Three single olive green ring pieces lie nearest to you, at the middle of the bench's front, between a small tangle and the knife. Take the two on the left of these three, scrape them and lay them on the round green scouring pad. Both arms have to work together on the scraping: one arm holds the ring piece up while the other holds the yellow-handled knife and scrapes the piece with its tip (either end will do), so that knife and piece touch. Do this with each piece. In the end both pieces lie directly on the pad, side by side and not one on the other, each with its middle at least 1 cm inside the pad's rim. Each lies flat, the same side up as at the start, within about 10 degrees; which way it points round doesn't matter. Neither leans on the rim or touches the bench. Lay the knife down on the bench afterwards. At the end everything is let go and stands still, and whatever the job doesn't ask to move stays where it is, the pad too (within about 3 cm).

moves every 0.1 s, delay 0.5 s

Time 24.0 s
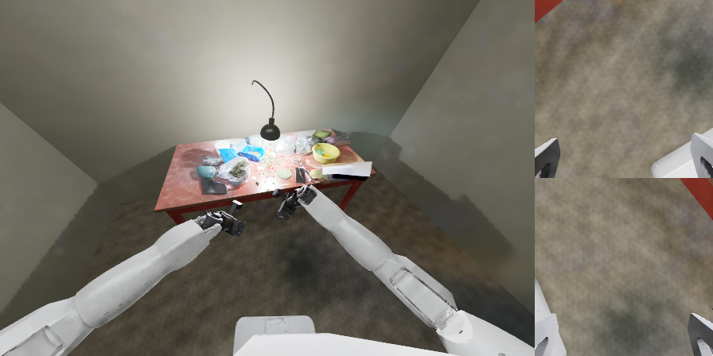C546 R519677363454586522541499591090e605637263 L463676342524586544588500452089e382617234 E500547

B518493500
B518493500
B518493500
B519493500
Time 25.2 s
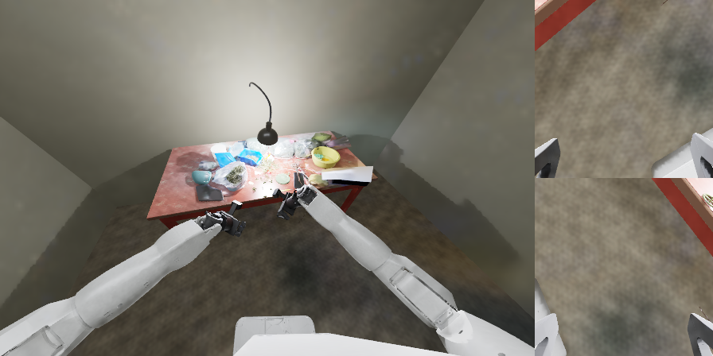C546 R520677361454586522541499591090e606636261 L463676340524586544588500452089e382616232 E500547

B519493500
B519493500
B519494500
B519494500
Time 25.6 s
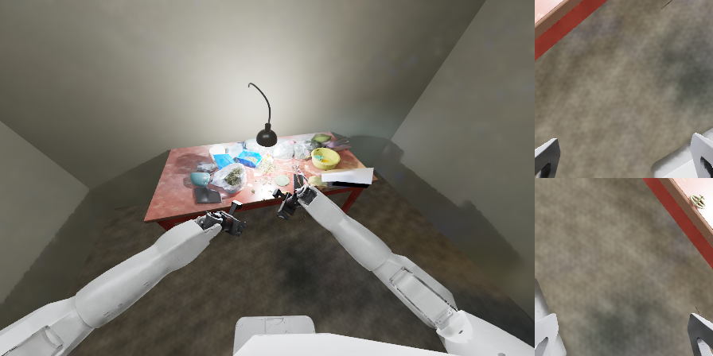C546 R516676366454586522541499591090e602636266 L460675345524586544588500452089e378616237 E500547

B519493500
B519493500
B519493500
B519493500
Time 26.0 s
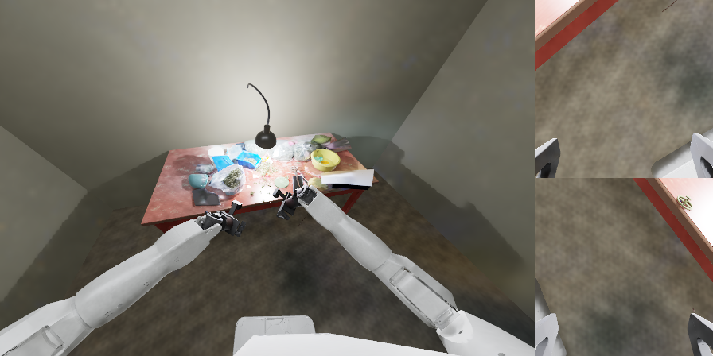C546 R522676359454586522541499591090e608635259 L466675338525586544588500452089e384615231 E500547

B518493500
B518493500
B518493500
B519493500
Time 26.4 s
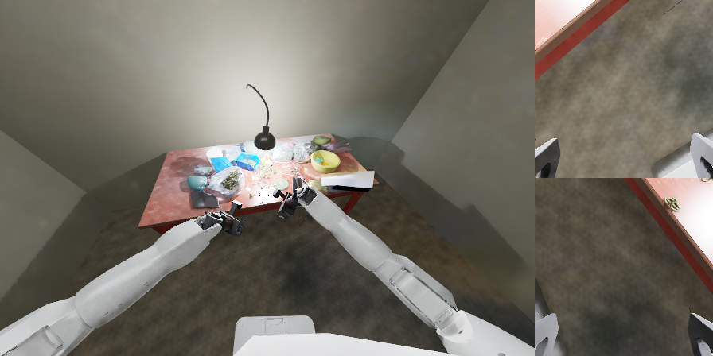C546 R519673361454586522542499591090e604633260 L463672340525586544587500451089e380612233 E500547

B519493500
B519493500
B519493500
B519493500
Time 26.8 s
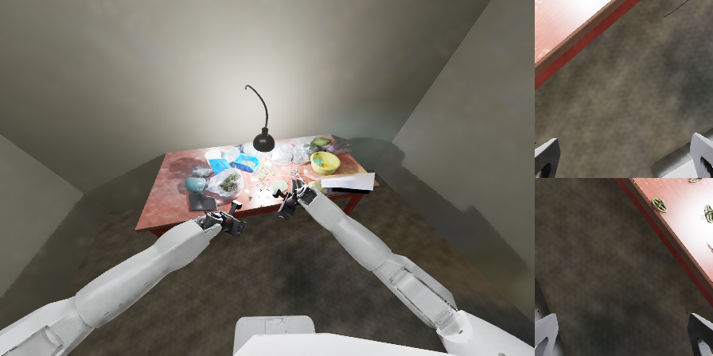C546 R519676362454586522541499591090e604635262 L462675342525586544587500452089e380615234 E500547

B519493500
B519493500
B519493500
B519493500
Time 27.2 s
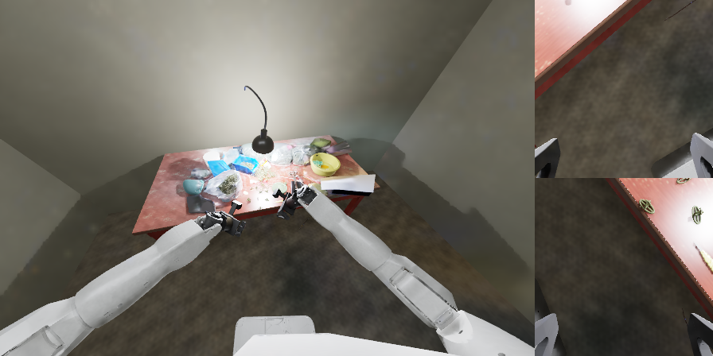C546 R519675361454586522541499591090e605635261 L463674340525586544588500452089e381615233 E500547

B519493500
B519493500
B519493500
B519493500
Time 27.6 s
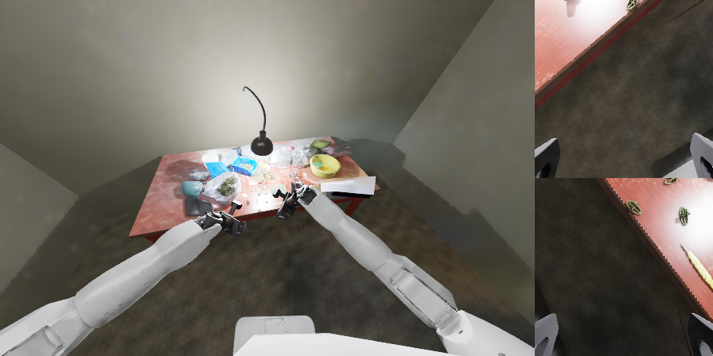C546 R519677363455586522542499591090e603636261 L462676343525586544587500451089e379616236 E500547

B519493500
B519493500
B518493500
B518493500
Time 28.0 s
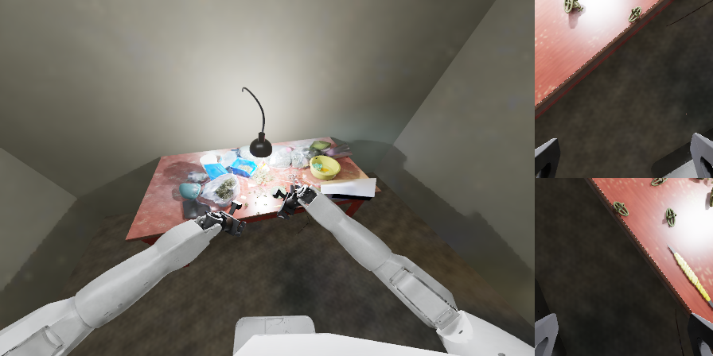C546 R518676363454586522541499591090e604635263 L462675342524586544588500452089e380615234 E500547

B518493500
B519493500
B519493500
B519493500
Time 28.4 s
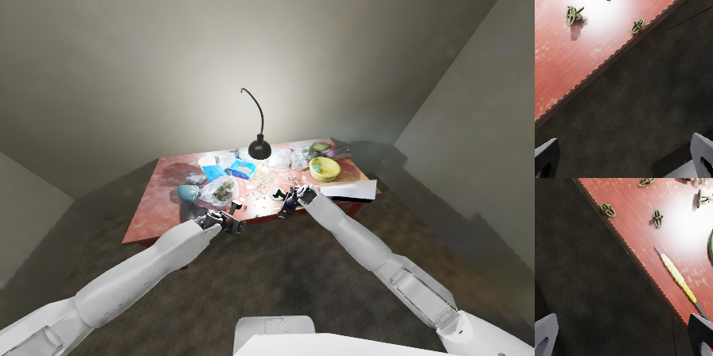C546 R521672360455586522543499590090e605631258 L464671340525586544587500450089e381611233 E500547

B519493500
B519493500
B519493500
B519493500
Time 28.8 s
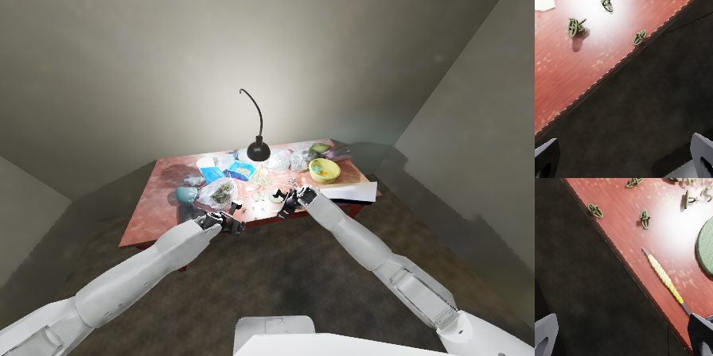C546 R516679362454586521541499591090e602639262 L460678341524586544588500452089e379618232 E500547

B519493500
B519494500
B519494500
B519493500
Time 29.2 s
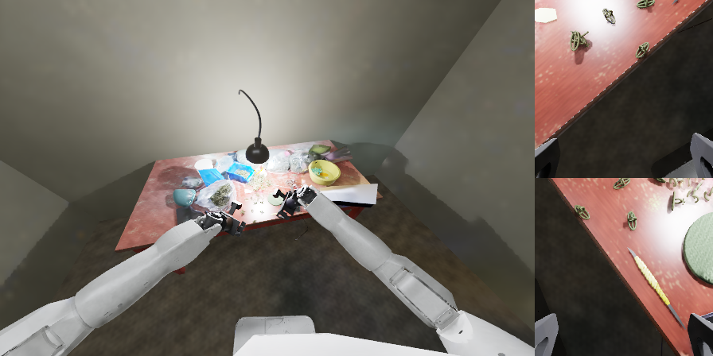C546 R518679359454586522541499591090e603638258 L462678338525586544588500452089e380618230 E500547

B519493500
B519493500
B519493500
B518493500
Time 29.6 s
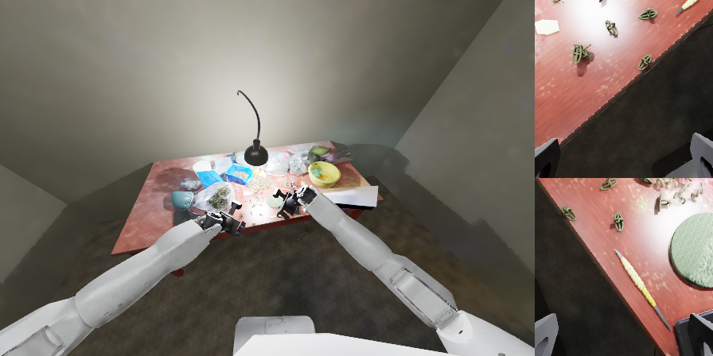C546 R519676363454586521540499592090e606636263 L463675341524586544588500453089e383616233 E500547

B518493500
B518493500
B519493500
B514495500
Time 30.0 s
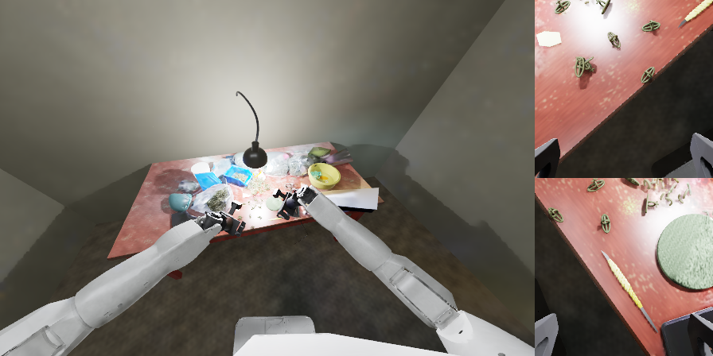C546 R517677363454586521540499591090e604636263 L461676341524586544588500452089e380616233 E500547

B510496500
B505498500
hold
hold
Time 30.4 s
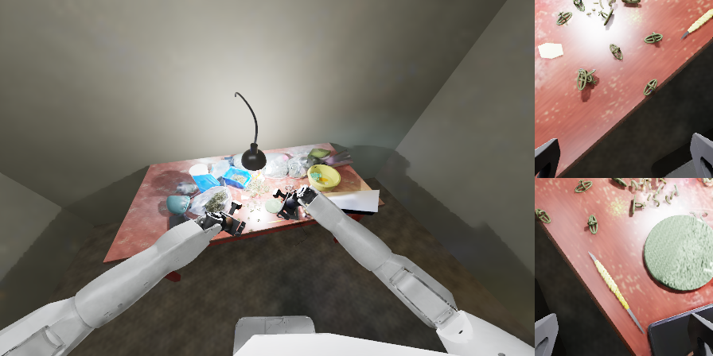C546 R521676360454586521540499591090e607636260 L465675338524586544588500452089e383616230 E500547

hold
R496506498499493497490 L504507508497493501491
R493512496499486494490 L507514516494487502491
R493513499500484492485 L517517520493484500487e535529520
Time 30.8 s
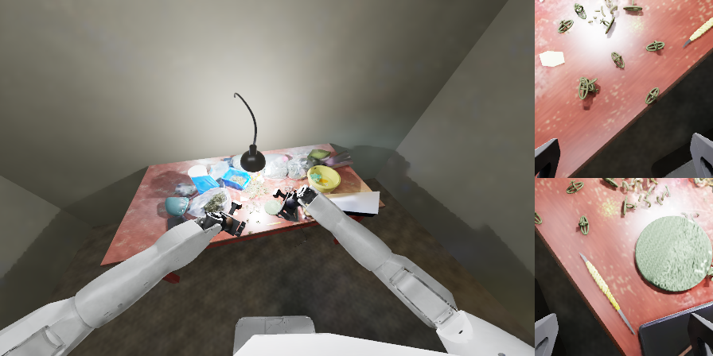C546 R522675364454586522541499591090e608634264 L466674343524586544588500452089e385615235 E500547

R496510504500485492491 L521518519492484499491e535524524
R498510504500485492486 L517515522493485500487
R496509504501484492491 L510509529495484501491
R493511501500484492485 L516513524493484500487e533513527
R492511500499484493490 L518516520492485500491e507482550
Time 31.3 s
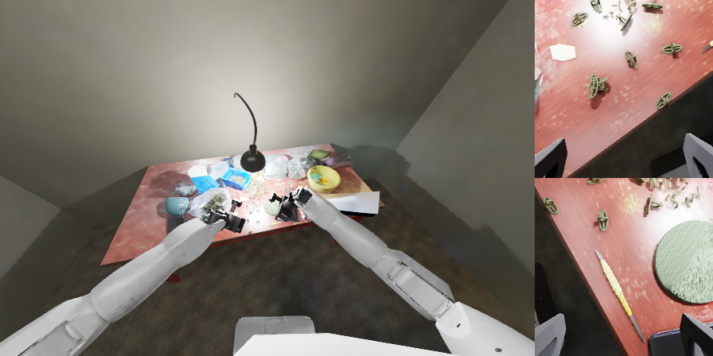C546 R517680360457589512524499597075e608631269 L467679346515590541594500467076e393621238 E500547

R489511500500484493485 L513513523494485501487
R490510500500484493491e482494516 L501509532494480503491e480417596
R492512501500490496494e484500508 L494514532495481504495e485427586
R493514501500497499500 L490521528496483504500e491437575
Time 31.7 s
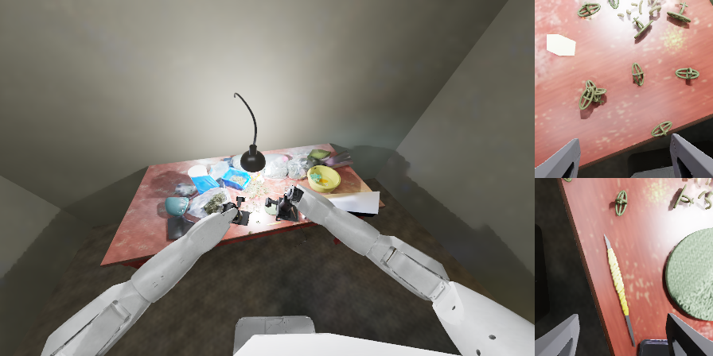C546 R517686360466594502502498600055e606625278 L471686354505594533599498490057e404628247 E500547

R497514500 L487525523496484504500e495447563
R498514497 L483524523497486504500e498455552
R498512497 L481520522499488504500e499463542
R496508497500499500500 L482515520500491504500e500472532
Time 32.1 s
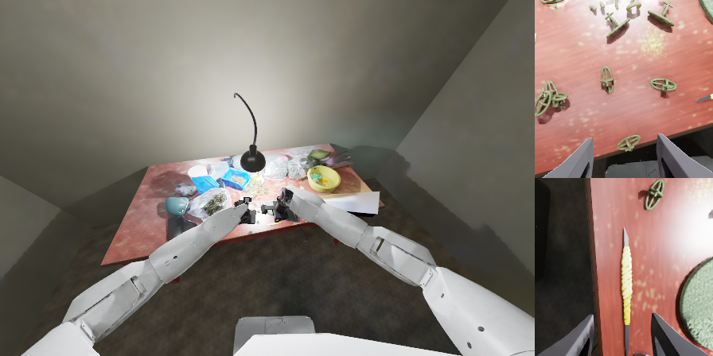C546 R514692360475597496481500598040e601623283 L479690357505596528600495496043e406623260 E500547

R496507498 L487508518501494503500e502481523
R496505499 L495498516502497501500
R497505499 L503497509
R498506498 L504503502
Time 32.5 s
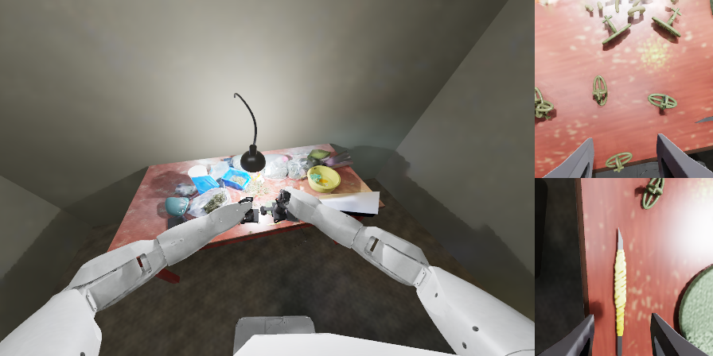C546 R514697360476597495481500598039e598624283 L479698358501597524600497505043e405614271 E500547

R498505498 L502506499
R498503498 L500504498e499495505
R498501499 Le498494505
R497499499 L500498501
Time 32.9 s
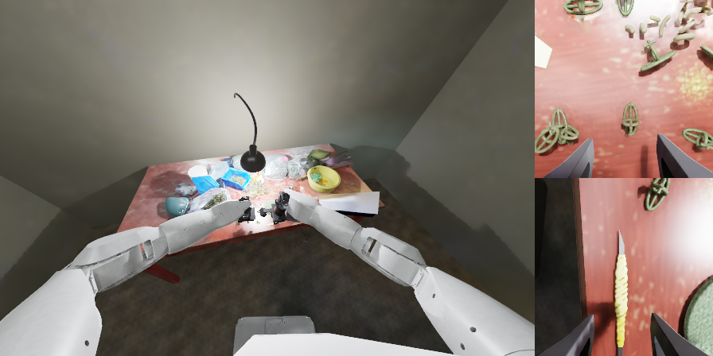C546 R514700360475597495481500598039e597624283 L475699364497597525599500511043e406608277 E500547

R498499499 L501494506
R498499499 L500495505
R498499499 L499498501
R498499499
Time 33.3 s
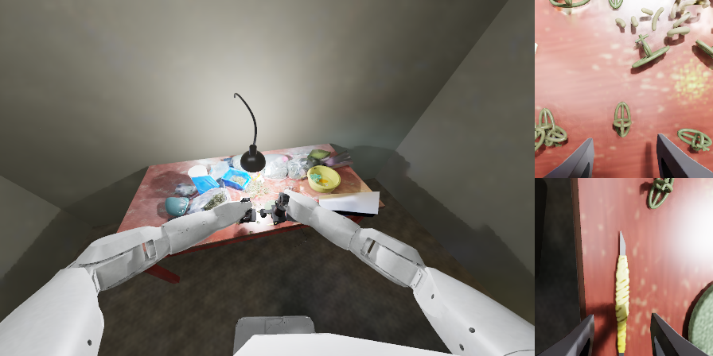C546 R514701360476597495481500598039e596625283 L475704361497597523599500510043e406608278 E500547

R498499499
hold
hold
hold
